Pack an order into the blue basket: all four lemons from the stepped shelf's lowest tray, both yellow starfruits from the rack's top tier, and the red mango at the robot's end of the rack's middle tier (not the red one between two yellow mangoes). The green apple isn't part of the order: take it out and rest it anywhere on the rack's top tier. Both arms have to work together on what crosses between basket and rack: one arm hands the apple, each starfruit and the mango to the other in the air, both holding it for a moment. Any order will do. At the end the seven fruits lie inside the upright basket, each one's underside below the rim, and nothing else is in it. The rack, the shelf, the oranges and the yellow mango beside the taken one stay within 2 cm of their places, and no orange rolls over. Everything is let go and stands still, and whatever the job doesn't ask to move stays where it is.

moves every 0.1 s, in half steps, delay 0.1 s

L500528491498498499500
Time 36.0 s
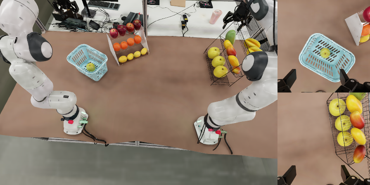C564 R660661446498600493597500477089e645614336 L385659470499600494600501499090e378616359

L500558480497494501500
L500558480497494501500
L502568470499490502500
L501572463502488501500
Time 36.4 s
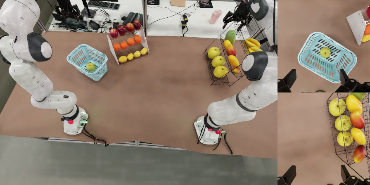C564 R660661446498600493597500477089e645614336 L385666469499600491600501500090e378615358

L502576457502486501500
L504582449504486500500
L503586446504484500500
L503586444505484498500
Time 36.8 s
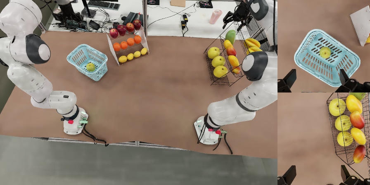C564 R660661446498600493597500477089e645614336 L385678466498600491600502505090e378614354

L504586443505482498500
L504584443508482497500
L503582444509480495500
L504582443511480494500
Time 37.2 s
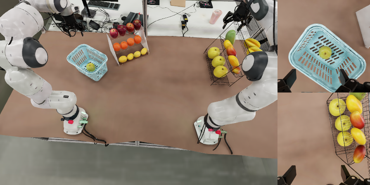C564 R660661446498600493597500477089e645614336 L385692460499600491599502511090e377612347

L505580441511480494500
L505578441513480495500
L503578440513480495500
L503578440516478494500
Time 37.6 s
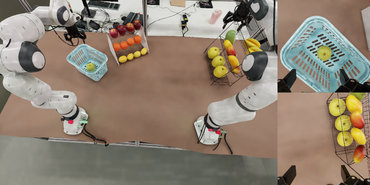C564 R660661446498600493597500477089e645614336 L385706454500600495598501519090e377611340

L503576440516478494500
L503578444516480494500
L504580452514482493500
L507566461511486494500
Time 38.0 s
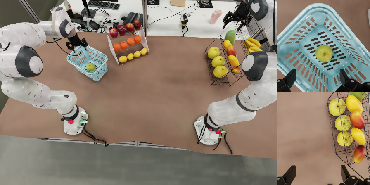C564 R660661446498600493597500477089e645614336 L385719448502600501596498527090e377610335

L507568475509488495500
L508572488508492497500
L508558497506494496500
L510562502503494497500
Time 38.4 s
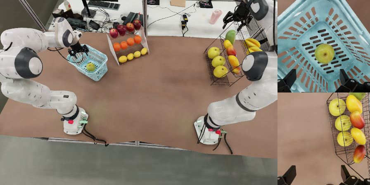C564 R660661446498600493597500477089e645614336 L385730444503600504595496531090e377610334

L512562508
L514560508
L514548508
L514542508
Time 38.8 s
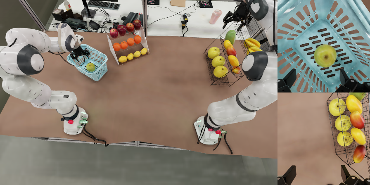C564 R660661446498600493597500477089e645614336 L384739444503600505595495531090e377611339

L514534508
L515530507
L513526506
L513522506
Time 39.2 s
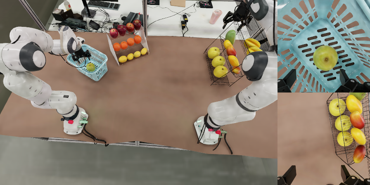C564 R660661446498600493597500477089e645614336 L385745444503600504595495531090e377611343

L513520506
L513520506
L514520504
L514516504
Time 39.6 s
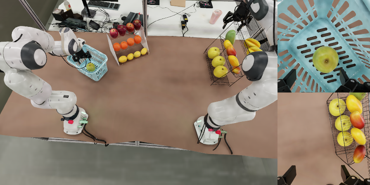C564 R660661446498600493597500477089e645614336 L385748444503600505595495532090e377612346

L514510504
L514504504
L514502504
L514500504
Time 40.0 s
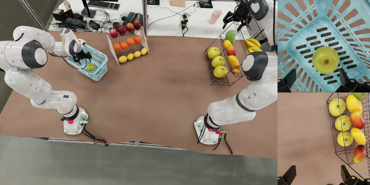C564 R660661446498600493597500477089e645614336 L385749445503600505595495532090e377612347

L512500503
L510500502
L508500501
L508500501
L508500501
L508500501
L508500501
L508502501
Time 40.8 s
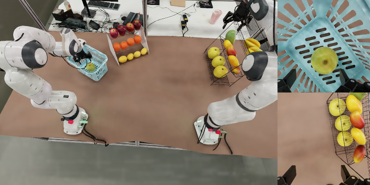C564 R660661446498600493597500477089e645614336 L386749445504600505594495532090e377612347

L506502501
hold
hold
hold
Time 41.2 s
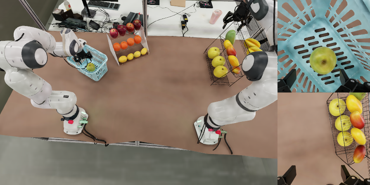C564 R660661446498600493597500477089e645614336 L386749445504600506594494533090e378612347

hold
L504530500
L508560501502498501500
L508560501
L508570501
L506568505
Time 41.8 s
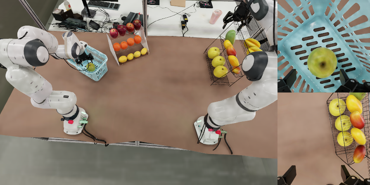C564 R660661446498600493597500477089e645614336 L387756445504600507594494534090e378613352

L506562507
L504544506
L501538507
L500530509
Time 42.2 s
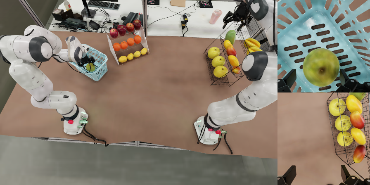C564 R660661446498600493597500477089e645614336 L388765445504600506594494534090e378616359

L499526511
L501524512
L500518509
L499518508
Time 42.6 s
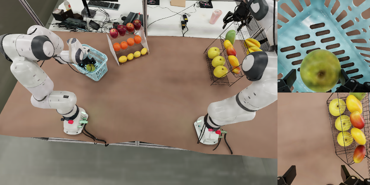C564 R660661446498600493597500477089e645614336 L389768445504600507594494534090e378617363

L498520510
L498520510
L497522512
L497516512
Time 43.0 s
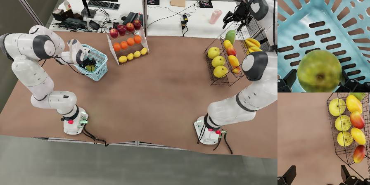C564 R660661446498600493597500477089e645614336 L389771445504600507594494534090e378618365

L497510512
L497504512
L497500512
L498498510
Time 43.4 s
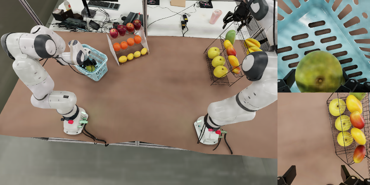C564 R660661446498600493597500477089e645614336 L389773445504600507594494535090e378619367

L498500505
L496500500
L496500498
L496500498
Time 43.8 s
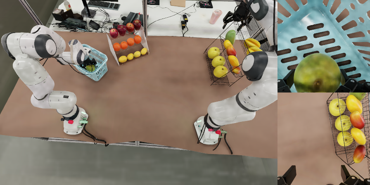C564 R660661446498600493597500477089e645614336 L389773446504600507594493534090e378619367

L496500498
L496500498
L495500498
L495500498
L496500498
L496500498
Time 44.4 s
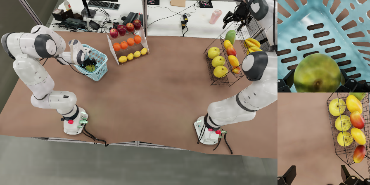C564 R660661446498600493597500477089e645614336 L389773446504600507594494534090e378619367

L496500498
L496500498500498500460
L496500498500498500460
L496500498500498500460
L495502496500500500460
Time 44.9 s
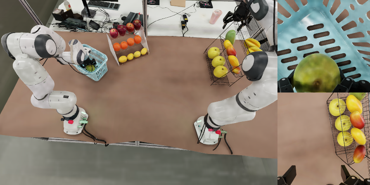C564 R660661446498600493597500477089e645614336 L389772447504600507594494534080e378619367

L497502497500500500460
L497502497500500500460
L497502497
L497502497
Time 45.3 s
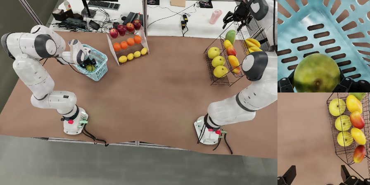C564 R660661446498600493597500477089e645614336 L389772447504600507594494534079e378619367

L497502497
L497502497
L497470497
L497436497
L497394497
L498358495
L499334493
L499322488
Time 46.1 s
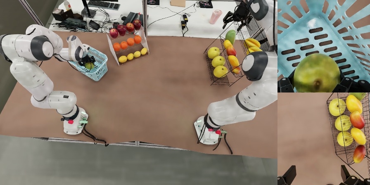C564 R660661446498600493597500477089e645614336 L389762448504600507594494534079e378616359

L498322486
L499326484
L499342484
L500356485
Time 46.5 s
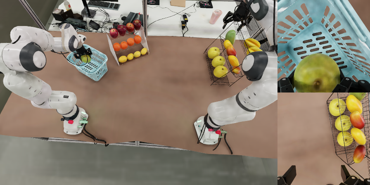C564 R660661446498600493597500477089e645614336 L389738448504600507594494534079e378611342

L500402485
L502442486
L501474487
L503488488
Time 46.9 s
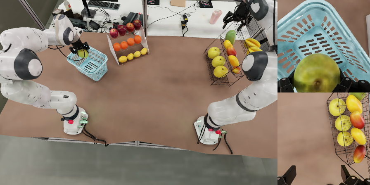C564 R660661446498600493597500477089e645614336 L388724448504600508594494534079e378610332

L502492490
L502490490
L502490490
L502490490
L501490492
L501490492
L503490493
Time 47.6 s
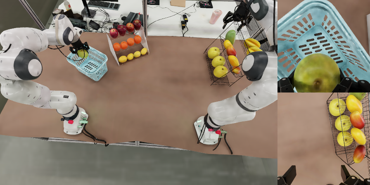C564 R660661446498600493597500477089e645614336 L388724447504600508594494534079e378610332

L502490495
L502490495
L502490495
R476508500498504510500 L533484495500506491490
R453516501497510521500 L563478496500510485490
R450518499497510521500 L570478497501512483490
R444522498496512524500 L585476497501518478490
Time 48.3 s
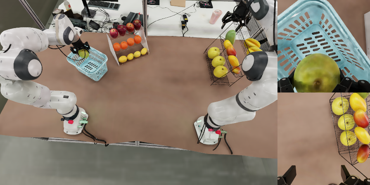C564 R657662447493600493597505476089e645614336 L392723447507600507594491534079e378610332

R436524500496514529500 L592474496503520475490
R428524500496516533500 L600472497503522473490
R428526500495518535500 L605470497504522471490
R427526502493518534500 L606468498505524469490
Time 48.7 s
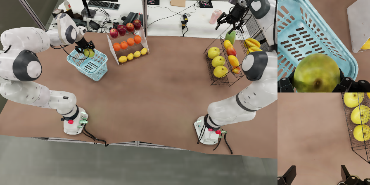C564 R647665446479597491594517470089e645614337 L405721447518598508594481527079e378610332

R428526503493518534500 L606468498505524469490
R428524503493518534500 L604470499505522469490
R428524503493518534500 L604470499505522469490
R428524503493518534500 L603472501506520468490
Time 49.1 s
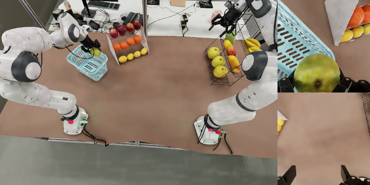C564 R636669446463592489588531463089e645614337 L420717446532595508593467518079e378610332

R428524503493518534500 L603474501506520468490
R428522500491518533500 L604476503506520468490
R428522500491518535500 L603476505508520468490
R426520499491518535500 L604476508508518468490
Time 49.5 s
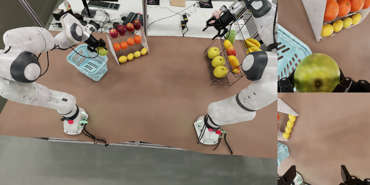C564 R625673446447584488579543456089e645614337 L435713445546588507588453510079e378610332

R424520498489518534500 L604476508509518467490
R424520498490516533500 L604476508509518467490
R422520497490516533500 L601478509510516467490
R422518497488516532500 L601478509510516467490
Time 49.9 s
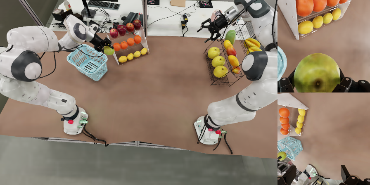C564 R614677446433573488567554449089e645614337 L450709444560580505580440502079e379611335

R422518497487516534500 L601476509511516466490
R420518497485516533500 L604476508513514466490
R422518497485516533500 L604476508513514466490
R422520497484516530500 L605478506513514466490
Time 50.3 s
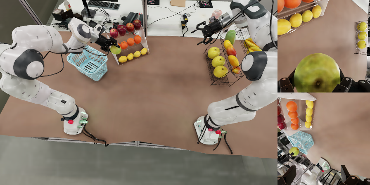C564 R603680445421559488554560442089e644615337 L464706444572569504569428495079e381611339

R422518497484516530500 L605478506513514466490
R421518495483516532500 L605478506513514466490
R423516496483516532500 L603478505513512466490
R423518496481516531500 L605478506515512467490
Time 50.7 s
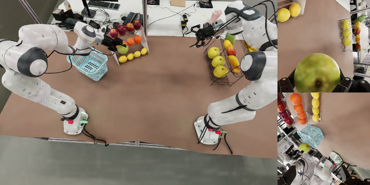C564 R591682444411545488541563434089e643615338 L479702443583556502556418488079e383612343

R425518496482516529500 L605478506516510465490
R426516495482516529500 L603480505515510467490
R427516495482516529500 L602480507515510467490
R427516495482516529500 L604480508518510466490
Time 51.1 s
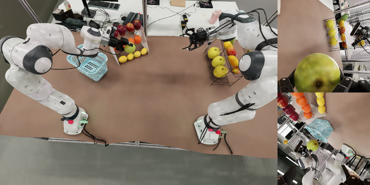C564 R580685443405529491526562426089e642615340 L493698441591542500541411480079e387613348

R430516495483514527500 L601480509518508466490
R430516495483516527500 L602482507518508466490
R429516496482516529500 L604484508518508466490
R432516495481516527500 L601484509517506468490
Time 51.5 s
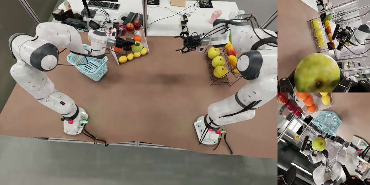C564 R569687441401514495512557419089e641616342 L507695440596527498525407473079e391615354

R432518495481516527500 L601484509519506467490
R435516497480516524500 L599484510519506469490
R442514498483514523500 L590486510518504471490
R456512500485512518500 L571490513515502476490
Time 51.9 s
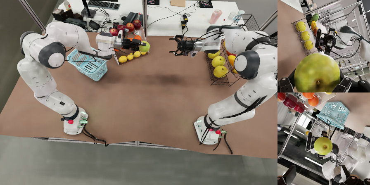C564 R559689440400500501499549413089e639617344 L521692439599512495510407465079e396619361

R462508502491510511500 L560492514512500479490
R464502506494508508500 L549494513510500483490
R466498507496506505500 L543494513509500484490
R466498507498506504500 L539494511508500486490
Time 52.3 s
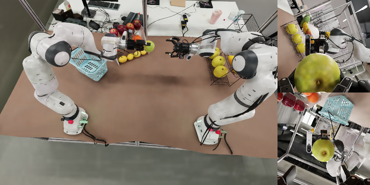C564 R553690439400494504494544410089e637618345 L529691439600504493501408461079e400623366

R471500506497506503500 L535494509508498488490
R474502508497506503500 L531496510508498488490
R477504507 L529496509508498488490
R477504507 L529496509507498490490
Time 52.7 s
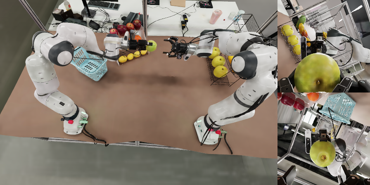C564 R549690439400492505492543410089e636618346 L533690439600500491496409459079e402624368

R479504508 L526498510507498490490
R483502508 L522498510506496492490
R488502508 L516500509505496494490
R491502509 L512500508504496495490
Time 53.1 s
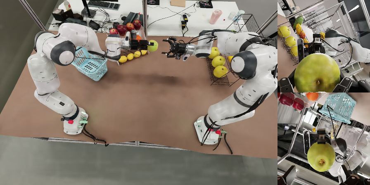C564 R547690439400492505492542410089e636618346 L535690439600498491494410457079e403626370

R493502510 L510500507504496495490
R493502510 L509500509502496495490
R493502510 L507500508502496496490
R494500508 L507500508502496496490
R495500506 L507500508502496496490
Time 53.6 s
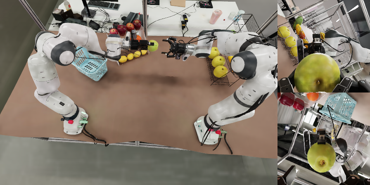C564 R546690439401492506491542410089e636618346 L535690439600497491494410457079e403626370

R496500505 L507500508502496496490
R498500505 L507500508502496496490
R498500504 L508502506
R498500504 L507502503
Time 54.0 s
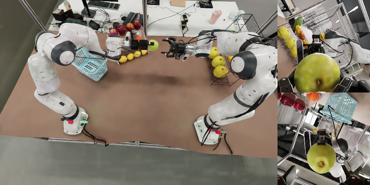C564 R546690440401492507490542410089e636618346 L536689440600496492493410457079e403626370

L505502502
hold
hold
hold
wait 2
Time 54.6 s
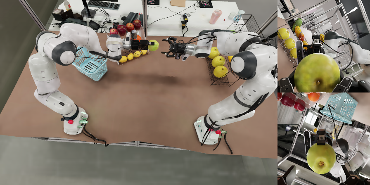C564 R546690440401492507490542410089e635618346 L536689440600496492493410456079e404626371

hold
R475502502
R451502502
R433500502
R431500502
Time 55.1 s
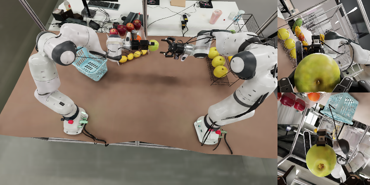C564 R542690440401492508490542410089e635618346 L536689440600496492493410456079e404627371

R443498505
R466498507
R476498509
R482498511
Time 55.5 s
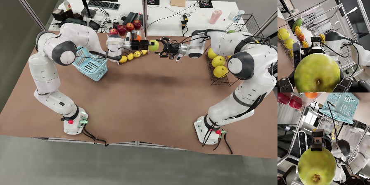C564 R533690440401492507490542410089e632619347 L536689440600496492493410456079e404627371

R481498509
R481498507
R482498505
R482498505
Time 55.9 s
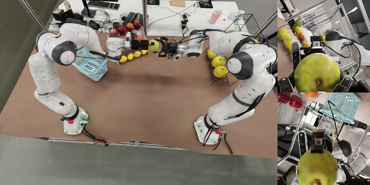C564 R530690440401492507490542410089e631620348 L536690440600496492493410456079e404627371

R482498505
R482498505
R489498506
R493498506
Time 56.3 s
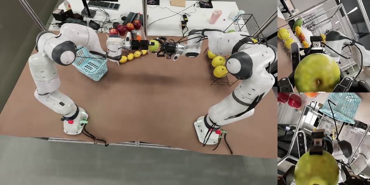C564 R528690440401492507490542410089e631620349 L536690440600496493493410456079e404627371

R499500506
R500500504
hold
hold
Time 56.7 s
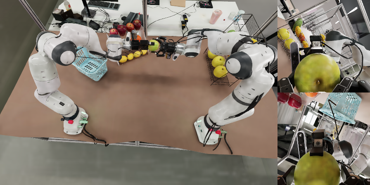C564 R527690441401492507490542410089e630620349 L536690440600496493493410456079e404627371

R501498503499500502460
R501498503499500502460
R502498501499500502460
R500498500499500502460
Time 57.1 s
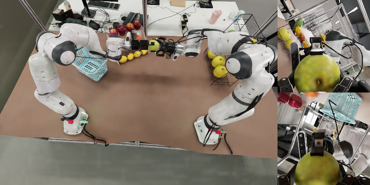C564 R527690441401492507490542410080e630620349 L536690440600496493493410456079e404627371

R500498500499500502460
R500498500499500502460
hold
hold
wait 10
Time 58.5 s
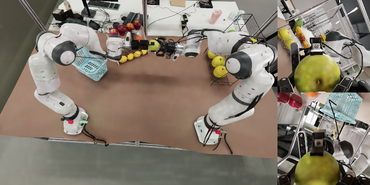C564 R527690441401491508489542410080e630620349 L536690441600496493493410456079e404627371

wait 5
L502498496500500500514
L502498496500500500511
L501500498500500500511
L498500499500500500506
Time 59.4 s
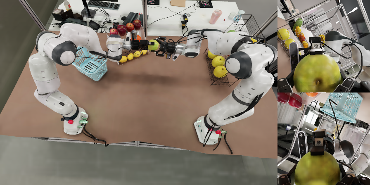C564 R527689441401490508489541410080e630620349 L537689440600496492493410456087e404627371

L491502509
R504502500 L486504516
R504502500 L486504516
R504502500 L486504516
R504502500 L486504516
R504502500 L486504516
R504502500 L487504514
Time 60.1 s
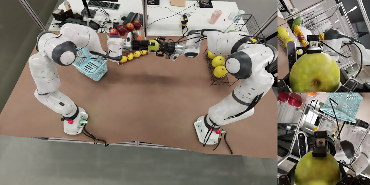C564 R527689441401490507489541410080e630621349 L538689439600496492492411456090e404627370

R504502500 L469504510
L452506504
R532504497 L432506500
R562504495 L419504494
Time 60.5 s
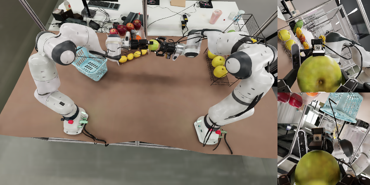C564 R528689442401490508489541410080e631620350 L533690443600495494493410457090e402626371

R561504492 L431502486
R576496493499498493490 L443504490501504507500
R580488493498498490490 L455510493500504513500
R588478494497498488490 L459514499498504519500
